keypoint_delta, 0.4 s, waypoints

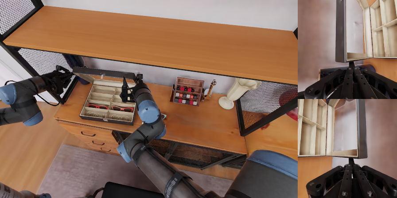R -62 605 503, -21 44 87, 7 -88 46, 0. L -422 605 554, 45 44 78, -6 88 -46, 0. Camera 855, 0 85 53, 100 0 0

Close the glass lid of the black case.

R496512474498492504498500500 L499512474502492504502500500
